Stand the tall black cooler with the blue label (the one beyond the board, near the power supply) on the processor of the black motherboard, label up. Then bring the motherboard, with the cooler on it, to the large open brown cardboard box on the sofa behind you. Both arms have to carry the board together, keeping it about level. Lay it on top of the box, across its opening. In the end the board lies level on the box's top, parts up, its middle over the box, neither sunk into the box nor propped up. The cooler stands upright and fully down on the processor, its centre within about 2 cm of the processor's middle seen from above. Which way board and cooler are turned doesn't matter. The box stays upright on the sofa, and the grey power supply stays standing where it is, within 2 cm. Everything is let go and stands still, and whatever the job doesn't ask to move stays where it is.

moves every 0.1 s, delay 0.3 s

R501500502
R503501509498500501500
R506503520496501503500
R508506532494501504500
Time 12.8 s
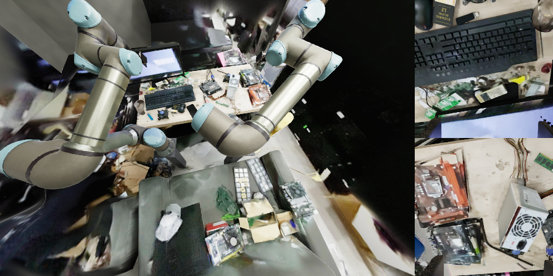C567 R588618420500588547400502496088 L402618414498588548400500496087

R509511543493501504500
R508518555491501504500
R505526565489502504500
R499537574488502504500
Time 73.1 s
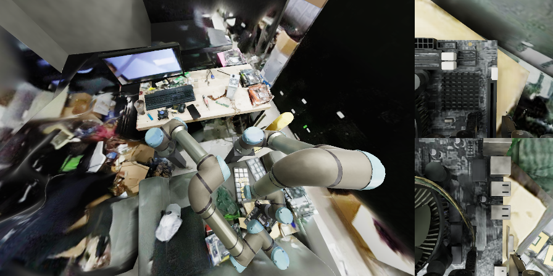C567 R599754213496600497433500575032 L585754175500600500426500433025

R500483501 L499482499
R500483501 L499483499
R500485501 L499484499
R500485501 L500484499
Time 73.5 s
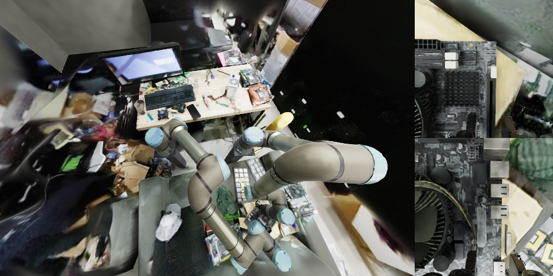C567 R599750213496600497433500575032 L585750175500600500426500433025

R500485501 L499484499
R500483500 L499482499
R500483500 L500481499
R500483500 L499482499
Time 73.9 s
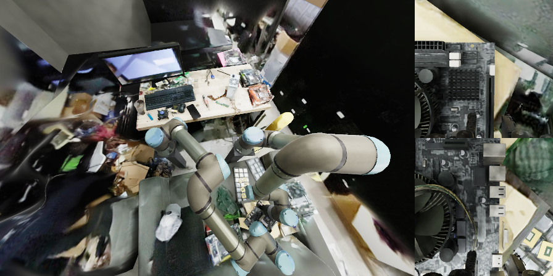C567 R599744213496600497433500575032 L585745175500600500426500433025

R500484500 L500483499
R500490500 L500489499
R500495499 L500495499
hold
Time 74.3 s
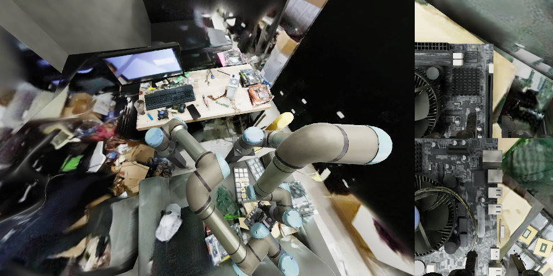C567 R599738213496600497433500575032 L585739175500600500426500433025

hold
hold
hold
hold
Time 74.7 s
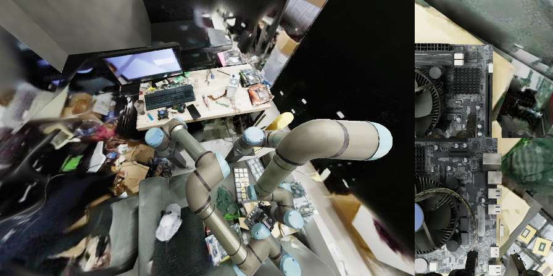C567 R599737213496600497433500575032 L585737175500600500426500433025

hold
hold
hold
hold
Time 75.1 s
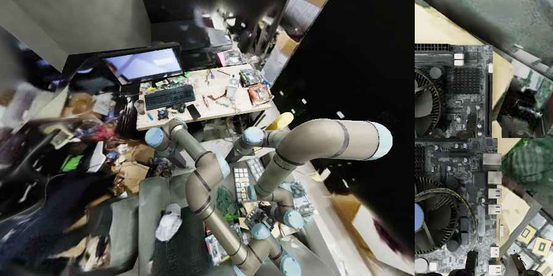C567 R599736213496600497433500575032 L585737175500600500426500433025

hold
hold
hold
hold
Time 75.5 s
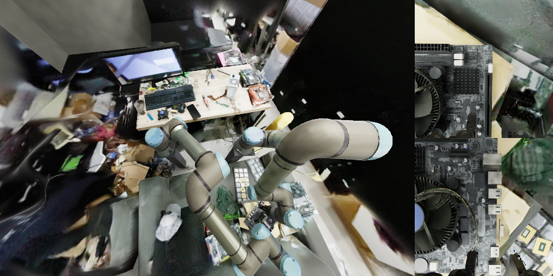C567 R599736213496600497433500575032 L585736175500600500426500433025

hold
hold
hold
hold
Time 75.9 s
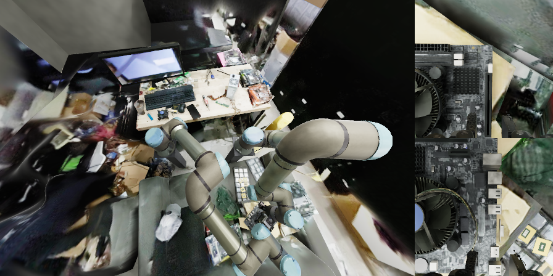C567 R599736213496600497433500575032 L585736175500600500426500433025

done
